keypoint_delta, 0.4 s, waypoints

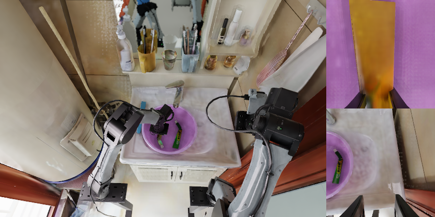R 282 523 314, 8 79 61, 99 -1 -12, 31. L -23 940 481, 7 98 17, 97 -2 -23, 21. Camera 873, -1 82 57, 100 1 0

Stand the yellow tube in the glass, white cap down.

R500500500496500501504500500 L467349496521492504533498503
